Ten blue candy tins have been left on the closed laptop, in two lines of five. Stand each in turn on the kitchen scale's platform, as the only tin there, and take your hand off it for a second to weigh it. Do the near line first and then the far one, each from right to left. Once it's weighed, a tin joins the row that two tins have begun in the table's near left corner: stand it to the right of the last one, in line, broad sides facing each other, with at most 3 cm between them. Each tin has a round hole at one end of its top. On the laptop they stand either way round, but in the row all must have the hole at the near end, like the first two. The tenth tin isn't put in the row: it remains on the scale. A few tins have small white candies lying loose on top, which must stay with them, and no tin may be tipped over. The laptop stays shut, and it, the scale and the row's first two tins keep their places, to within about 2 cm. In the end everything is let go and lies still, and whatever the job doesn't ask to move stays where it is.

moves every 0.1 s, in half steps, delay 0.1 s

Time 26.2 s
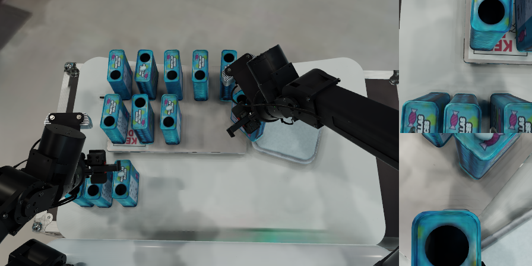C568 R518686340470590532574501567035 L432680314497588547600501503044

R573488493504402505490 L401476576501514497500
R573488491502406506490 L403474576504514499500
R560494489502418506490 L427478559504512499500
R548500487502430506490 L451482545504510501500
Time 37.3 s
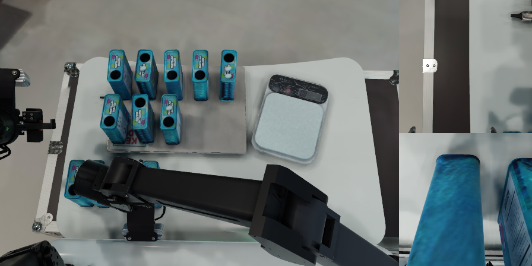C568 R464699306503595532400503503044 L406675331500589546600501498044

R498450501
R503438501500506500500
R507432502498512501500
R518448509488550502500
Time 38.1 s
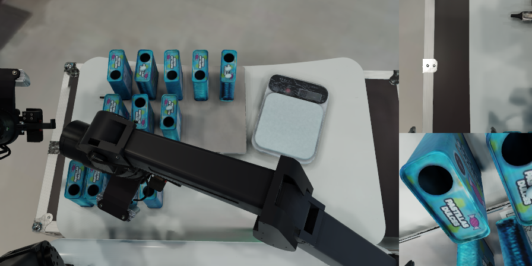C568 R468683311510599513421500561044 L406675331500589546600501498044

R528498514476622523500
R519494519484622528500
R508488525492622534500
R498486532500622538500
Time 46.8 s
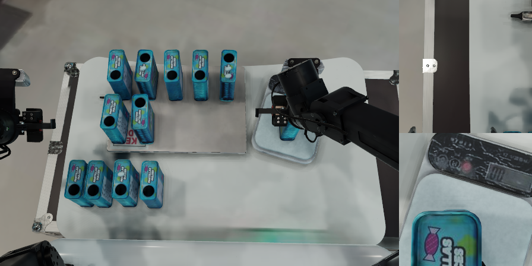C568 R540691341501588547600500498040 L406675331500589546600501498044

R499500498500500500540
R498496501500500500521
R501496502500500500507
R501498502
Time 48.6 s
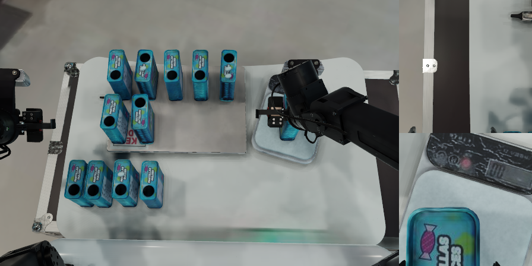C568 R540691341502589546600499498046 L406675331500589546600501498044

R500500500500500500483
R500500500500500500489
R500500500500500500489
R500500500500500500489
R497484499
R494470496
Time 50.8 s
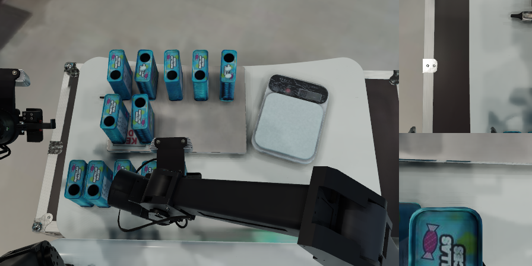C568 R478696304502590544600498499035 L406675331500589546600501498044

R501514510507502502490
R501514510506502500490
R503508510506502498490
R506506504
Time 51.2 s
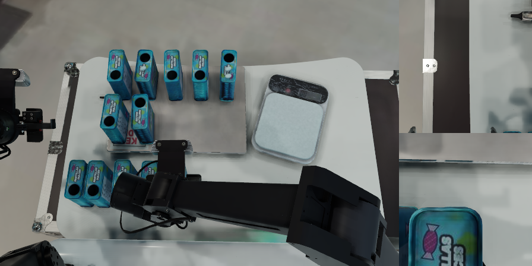C568 R478699305501589546600499499035 L406675331500589546600501498044

R506506504
R506506504
R505506503
R507506502
R505506503
R505506503
R505504503502502499514 L500502500500500500508
R505504503502502499509 L500500500500500500508
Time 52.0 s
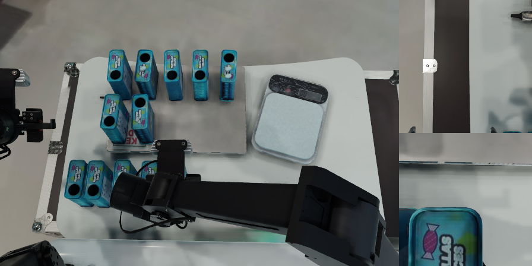C568 R478700305502588547600499498036 L406675331500589546600501498045

R506504500501500497505
R499494503
R499494503
R498494501
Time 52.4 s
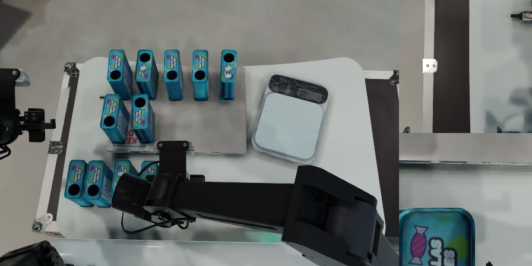C568 R479701305503588547600498498044 L406675331500589546600501498051

R498472501 L519502500
R500452500 L538504500
R500420500 L573508498
R502400499 L598512498
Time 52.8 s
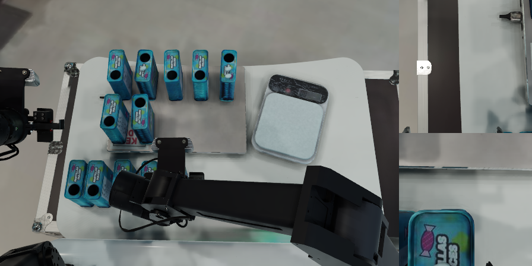C568 R478695306503588547600498498044 L412675331501589546600502495051

R512416498500496500500 L613512499
R524440496499494498500 L616512500502492499500
R559466496497482497500 L618514502502490499500
R589480495497470497500 L617516504500490500500
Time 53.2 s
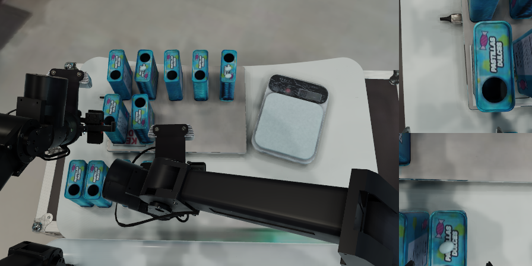C568 R483680305501588548600498502044 L439678330502589545600501492051

R606486497496460499500 L597512509502490499500
R611490498497452503500 L581510512504490499500
R620494495496448501500 L547514514503492501500
R620496495496444501500 L521518519503494501500
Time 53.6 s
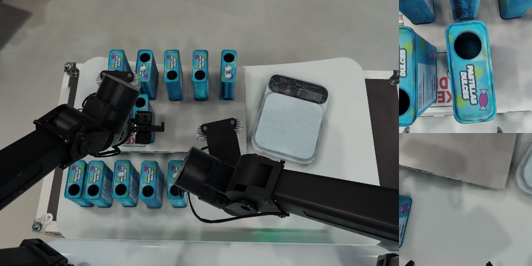C568 R508677305490589545596498526044 L457682332502589545600500494051

R620496495496442501500 L500510515503494503500
R622496492496442501500 L499502509
R615498490498442501500 L496498506
R610500488497442499500 L497498503
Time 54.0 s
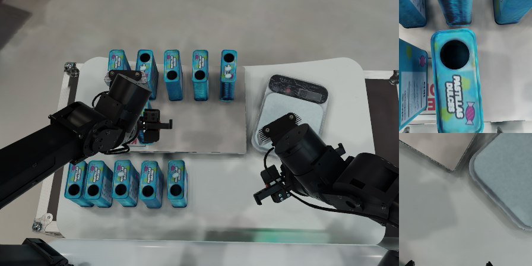C568 R535676305477589538585499553044 L457683333501589545600501496051

R601502486496444499500 L497498503
R596500486496446499500 L495500504
R587500484496448501500 L496500501
R580496487499450503500
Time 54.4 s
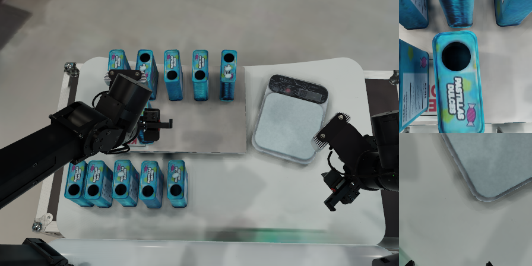C568 R555676304471591530571499571044 L457683333500589546600501497051

R560494491501456504500
R544494492502462506500
R515494495502474508500
R497494497502486508500
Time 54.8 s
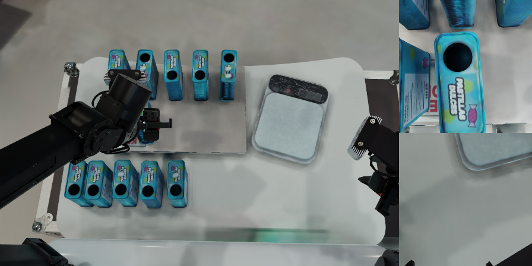C568 R569676303467592521553500585044 L457683333500589546600502497051

R487494500502494508500
R488496502502496508500
R490496501502498508500
R490496501501498508500
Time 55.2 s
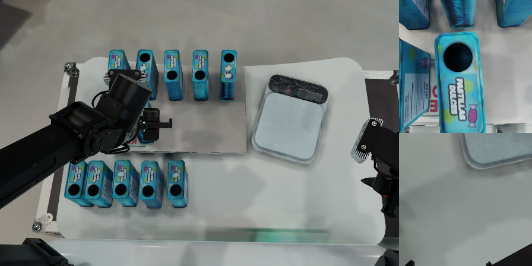C568 R568676303466592521551499586044 L457683333500589546600502497051

R492498501
R494498502
hold
hold
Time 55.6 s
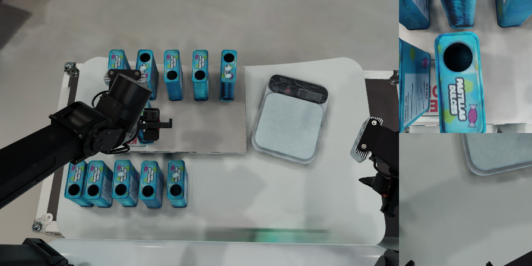C568 R567675303463591521550501586044 L457683333500589546600502497051

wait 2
L501504504
L504510507500498500500
L506512511500496500500
L506510513501494497500
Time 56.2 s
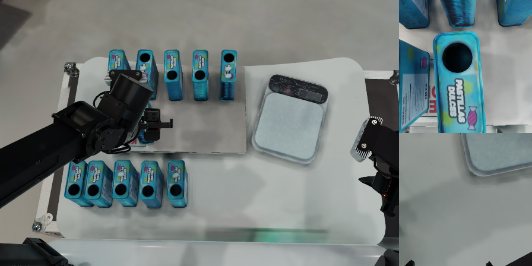C568 R567675303463591521550501586044 L457684334499589545600502498051

L506508513501494497500
L506506513
L504506511
L502508514
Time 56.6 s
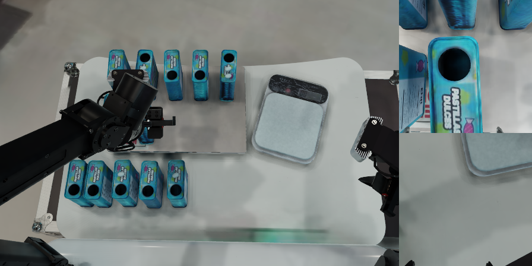C568 R567675303463591521550501586044 L458687335498589545600502500051

L502510514
L500510515
L502510512
L502512512
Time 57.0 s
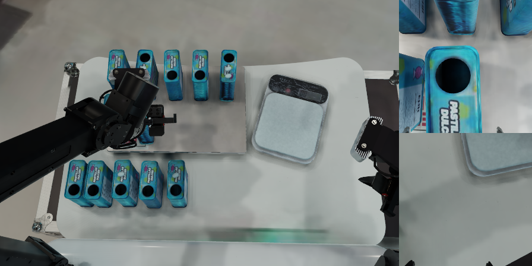C568 R567675303463591521550501586044 L458688337498589545600502502051

L504512511
L502514512
L504512511
L504512511
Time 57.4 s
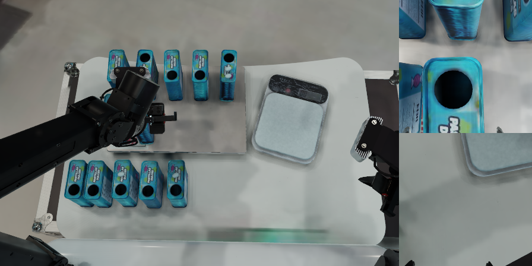C568 R567675303463591521550501586044 L458691339497589546600502502051

L505512509
L504512511
L504510507
L504504505
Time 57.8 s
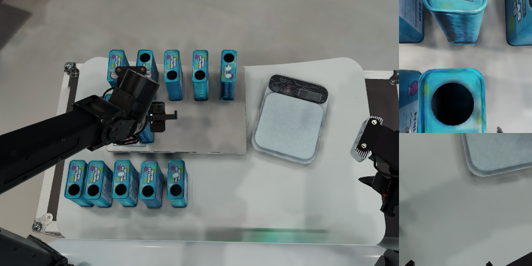C568 R567675303463591521550501586044 L458693341497589546600502502051

L505502503
L504502501
hold
hold
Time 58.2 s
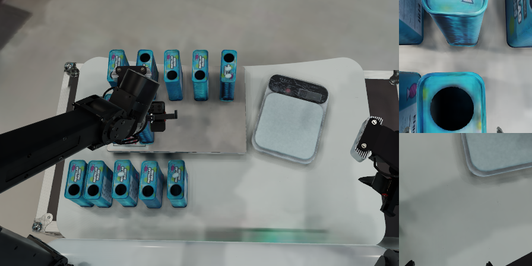C568 R567675303463591521550501586044 L458693341498589546600502502051

hold
hold
hold
hold
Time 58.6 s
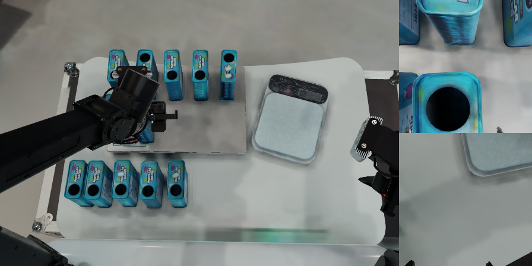C568 R567675303463591521550501586044 L458693341499589546600501501051

L500500500500500500472
L500500500500500500472
L500500500500500500484
L500500500500500500489
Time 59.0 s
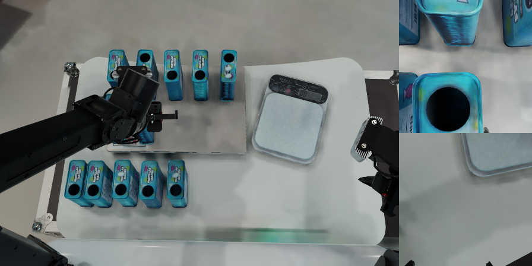C568 R567675303463591521550501586044 L458693341499589546600501501035

L500500500500500500489
L500500500500500500489
L502484499
L506468500500502500490
L538462500502518499490
L570462503504534499490
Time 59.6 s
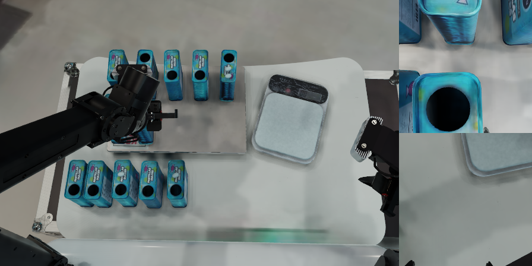C568 R567675303463591521550501586044 L459691341499589545600502499035

L609472499502554499490
L630480498501564502490
L644486496500572500490
L644488496500572500490
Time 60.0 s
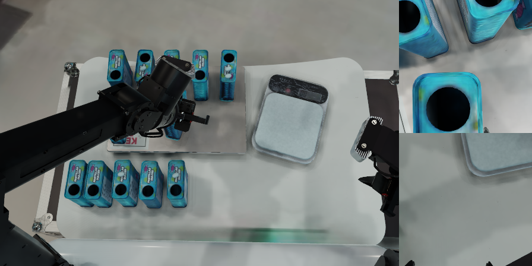C568 R567675303463591521550501586044 L480687341515589543594501465035

L644488496502574499490
L643486494502574499490
L643486494502574499490
L642486492502574499490
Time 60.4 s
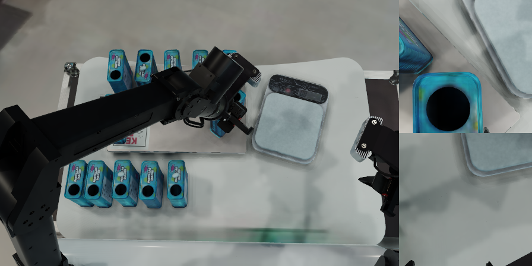C568 R567675303463591521550501586044 L512685342534589529564501423035

L635488490500572500490
L628490486500570500490
L592498487498554501490
L561504487498538501490
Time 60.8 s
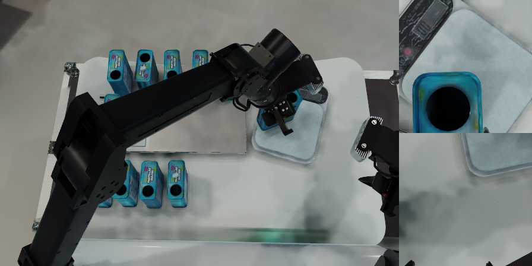C568 R567675303463591521550501586044 L536685341543589513527501404035

L526508489498520501490
L510510493499508498490
L506508494
L508508498
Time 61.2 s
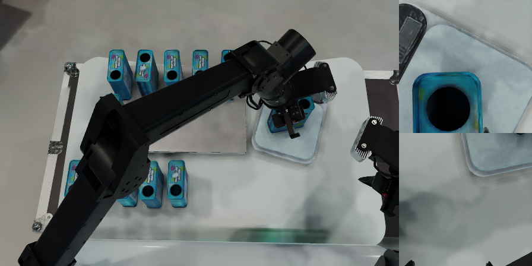C568 R567675303463591521550501586044 L538689340542590509519501402035

L510508499
L510510497
L508506498
L501506496
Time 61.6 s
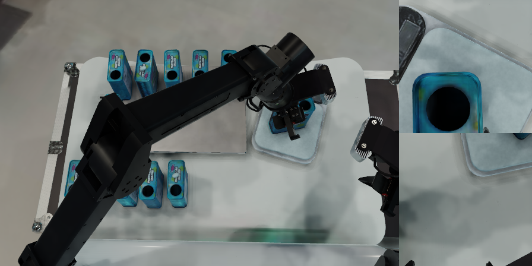C568 R567675303463591521550501586044 L540690341544589509519501402035

L499504496
L501504496
L500504494
L499504496
L501504496
L501504496
R500500500500500500511 L499504496498502501517
R500500500500500500511 L501504496498502501517
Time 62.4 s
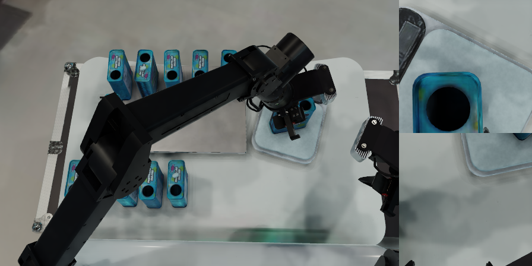C568 R567675303463591521550501586046 L540691341545589509519501402037

R500500500500500500507 L499502496498500501511
L499494498
L502492499
L503492501
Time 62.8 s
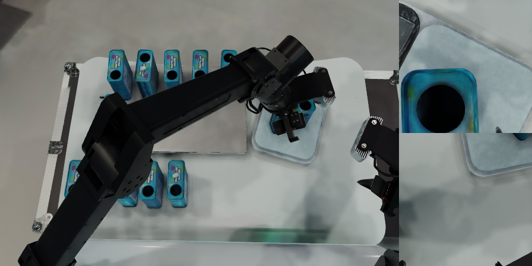C568 R567675303463591521550501586055 L539692340544590508518500402050

L503492501
L492474501
L480458498
R491502518500490500500 L467440496
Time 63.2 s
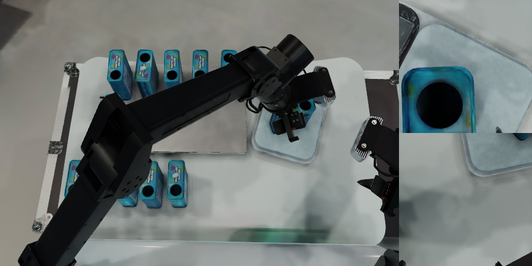C568 R567675303463591521550501586055 L539690340544590508518500402050

R483502537500480500500 L457438497502496499500
R466502576502460499500 L425460495500478500500
R452504604504446499500 L399476495500462500500
R443508622506436500500 L378488499502448499500
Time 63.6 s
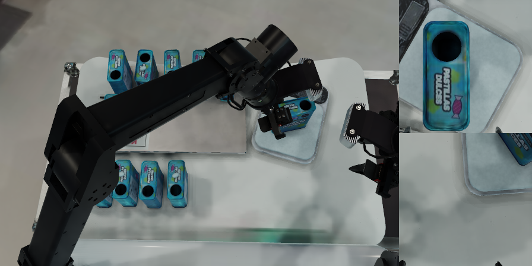C568 R562676313459591512534503594055 L528680337543590510525499403050

R439508625504432501500 L368492507506438498500
R443510609502438499500 L363496506506434498500
R448512586500446500500 L363500506504434499500
R464518545500464500500 L363500504504434499500
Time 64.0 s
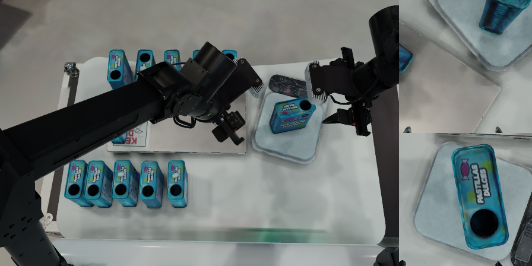C568 R550678339457590495490501599055 L498679334535590527562500422050

R476524516500480500500 L360502503504432501500
R490514501497492499500 L358502502504432501500
R496504501 L356504502503432501500
L355506501503434501500
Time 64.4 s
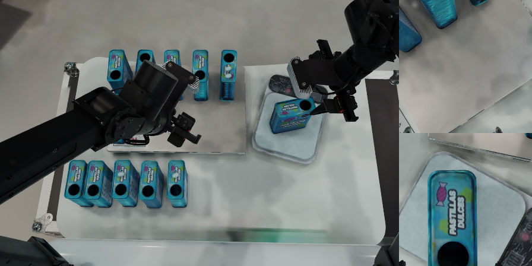C568 R546681342458590491482501598055 L474679333523589539586500449050

L353510499503434501500
L371512497501444502500
L391512500501452504500
L433518507499470504500
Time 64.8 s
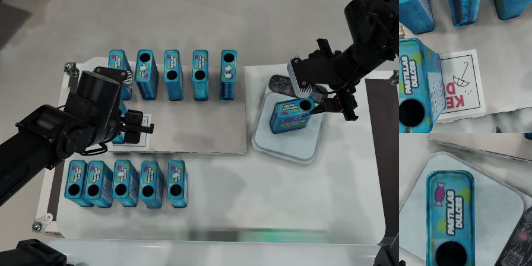C568 R546681342458590491482501598055 L447680333505589546599500489050

L462524512499482504500
L483518512501492502500
L490508509
L496502506
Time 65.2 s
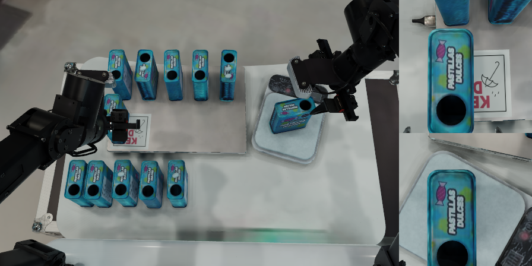C568 R546681342458590491481501598055 L443683334502589545600500496050

L497504503
L497504503
L495504504
L494502502
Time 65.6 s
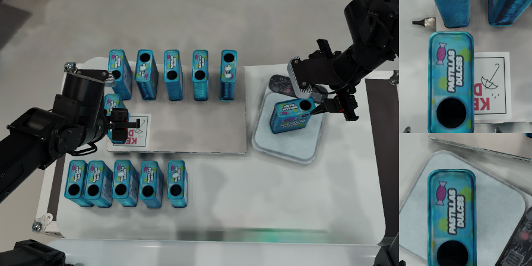C568 R546681342458590491481501598055 L443683334502589546600500496050

L496502501
hold
hold
hold
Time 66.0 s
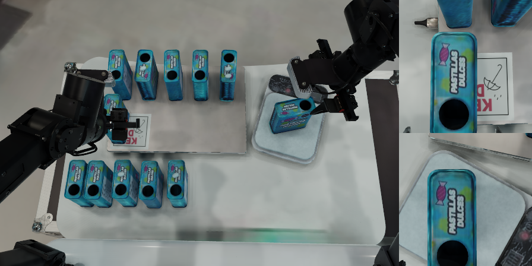C568 R546681342458590491481501598055 L442683334501589546600501496050

hold
R497504499 L499504504500502500507
R494508500 L500508506500504500507
R491512499 L501512508
R492514501502500499500 L503512510500508500500
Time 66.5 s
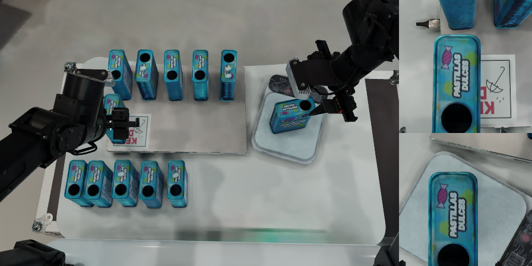C568 R546682341458590490481501598055 L442684335500589546600501497056

R491514499 L504512511500508500500
R494510500 L504508507499506498500
R494508502 L504508505
R494510502 L504510507
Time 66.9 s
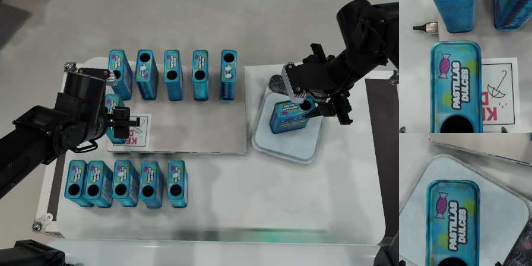C568 R544684341459591491480501598055 L442686337501589546600502494057

R494514500 L505512509
R493514498 L505510509
R491514499 L505510509
R491514499 L505512509
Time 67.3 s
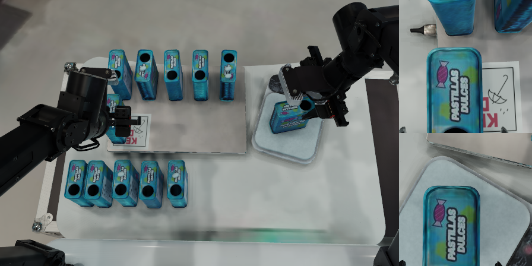C568 R543685341459591491480501598055 L442689338501589546600502494057

R492514501 L504512511
R492514501 L504512511
R492514501 L505510509
R491514499 L506510511
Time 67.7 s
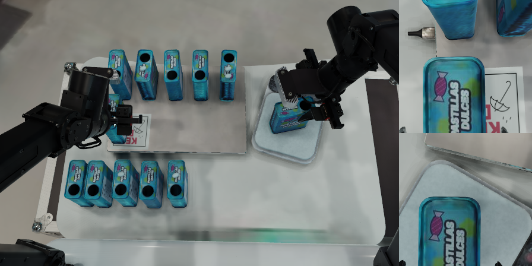C568 R541688340459591491480501598055 L442691340501589545600502494057

R491516499 L506510511
R492516501 L504510511
R496510501 L504504507
R498504501 L506500504
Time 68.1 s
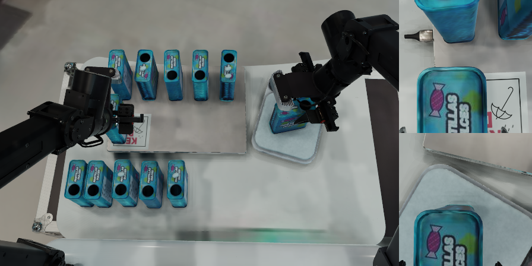C568 R540690340459591491480501598055 L442694341501589545600502494057

L505498503
L505498503
L504498501
L504498501
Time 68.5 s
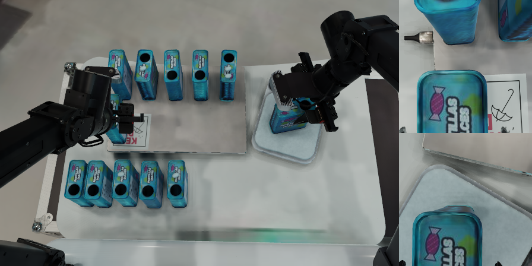C568 R540690340459591491480501598055 L442694342501589545600501494057

L503498501
hold
hold
hold
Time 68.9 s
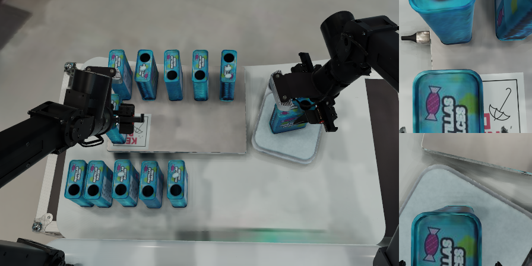C568 R540690340459591491481501598055 L442694342502589545600501493057

R500500500500498500468
R500500500500498500468
R500500500500498500481
R502500499498500501489
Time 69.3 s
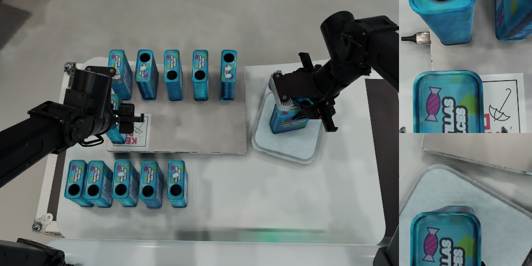C568 R540690340459591491481501598035 L442694342502589545600501493057

R500500500498500501489
R500500500500500500489
R499486498
R497472497500504500490
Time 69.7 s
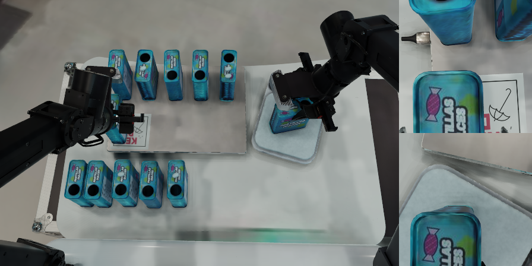C568 R540690340459591491481501598035 L442694342502589545600501493057

R479466486501522502490
R458466476503540503490
R441476467501560504490
R434484465501572502490
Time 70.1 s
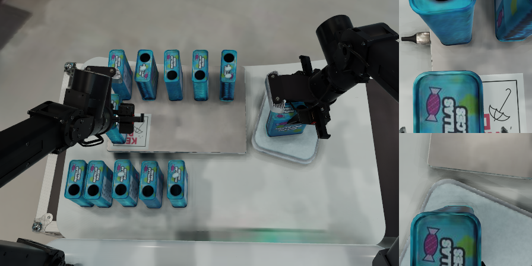C568 R535686335459591497496502600035 L442694342502589545600501493057

R428488466503580503490
R426490467505584503490
R427490469506586504490
R429490470506588504490
